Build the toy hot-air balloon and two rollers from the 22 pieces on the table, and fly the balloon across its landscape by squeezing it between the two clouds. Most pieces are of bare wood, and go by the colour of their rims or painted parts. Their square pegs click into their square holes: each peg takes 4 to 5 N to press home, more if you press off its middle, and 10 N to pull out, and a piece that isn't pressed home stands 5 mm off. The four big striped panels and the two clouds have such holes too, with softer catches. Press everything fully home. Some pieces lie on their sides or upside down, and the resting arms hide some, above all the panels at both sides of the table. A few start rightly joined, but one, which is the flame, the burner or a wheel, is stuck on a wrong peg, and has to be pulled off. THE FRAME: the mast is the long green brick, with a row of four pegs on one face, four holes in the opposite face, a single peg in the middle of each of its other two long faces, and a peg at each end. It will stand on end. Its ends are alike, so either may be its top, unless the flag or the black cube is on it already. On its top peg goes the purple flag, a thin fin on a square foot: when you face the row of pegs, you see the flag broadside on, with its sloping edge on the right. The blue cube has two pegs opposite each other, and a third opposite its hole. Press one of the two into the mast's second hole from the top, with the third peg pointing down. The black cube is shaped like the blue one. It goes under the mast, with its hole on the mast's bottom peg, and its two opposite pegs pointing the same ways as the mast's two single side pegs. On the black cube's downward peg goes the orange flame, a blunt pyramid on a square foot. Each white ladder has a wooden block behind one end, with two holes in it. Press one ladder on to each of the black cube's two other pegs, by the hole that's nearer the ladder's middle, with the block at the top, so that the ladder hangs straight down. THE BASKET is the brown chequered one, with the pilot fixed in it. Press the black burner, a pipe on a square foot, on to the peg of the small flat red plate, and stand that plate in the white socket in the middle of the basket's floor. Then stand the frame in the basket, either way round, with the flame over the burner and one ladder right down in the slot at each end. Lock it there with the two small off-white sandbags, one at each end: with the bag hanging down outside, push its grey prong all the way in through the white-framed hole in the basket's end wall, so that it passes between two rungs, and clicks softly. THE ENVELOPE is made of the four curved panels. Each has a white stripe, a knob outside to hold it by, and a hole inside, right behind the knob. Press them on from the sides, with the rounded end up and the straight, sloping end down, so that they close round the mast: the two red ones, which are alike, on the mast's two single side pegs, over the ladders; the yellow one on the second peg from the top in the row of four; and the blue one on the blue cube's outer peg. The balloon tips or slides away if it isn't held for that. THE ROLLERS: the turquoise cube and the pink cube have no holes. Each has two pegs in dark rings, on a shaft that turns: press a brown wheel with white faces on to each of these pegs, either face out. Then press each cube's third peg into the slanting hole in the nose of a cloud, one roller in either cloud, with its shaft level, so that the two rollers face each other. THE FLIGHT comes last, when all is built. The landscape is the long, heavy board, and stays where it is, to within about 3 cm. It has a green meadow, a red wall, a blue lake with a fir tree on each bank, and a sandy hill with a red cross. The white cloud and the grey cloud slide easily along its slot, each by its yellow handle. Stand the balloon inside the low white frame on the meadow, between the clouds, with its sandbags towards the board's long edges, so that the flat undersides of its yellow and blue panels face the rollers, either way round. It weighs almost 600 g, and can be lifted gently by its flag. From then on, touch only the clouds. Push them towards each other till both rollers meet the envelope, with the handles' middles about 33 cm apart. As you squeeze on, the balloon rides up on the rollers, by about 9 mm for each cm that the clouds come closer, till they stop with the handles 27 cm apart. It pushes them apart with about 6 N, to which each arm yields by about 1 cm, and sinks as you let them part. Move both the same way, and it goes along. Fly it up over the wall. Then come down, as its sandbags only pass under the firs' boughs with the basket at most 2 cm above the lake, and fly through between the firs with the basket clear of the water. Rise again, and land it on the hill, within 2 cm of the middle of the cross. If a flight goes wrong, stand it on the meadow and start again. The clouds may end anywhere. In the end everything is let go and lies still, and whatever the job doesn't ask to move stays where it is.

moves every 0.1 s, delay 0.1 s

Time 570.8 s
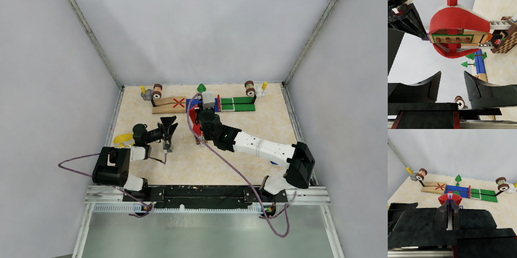C561 R504668376487519597599499514005 L475694371595499532502600497062

R514500507500516497496
R513501506500513497496
R512500506500511496496
R510500506500510496496
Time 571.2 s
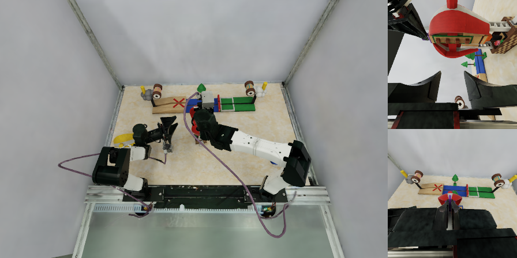C561 R505668376493520598600500507005 L475694371595499532502600497062

R509500506501509496496
R509500506501509496496
R509500507501508495496
R509500507501508496496
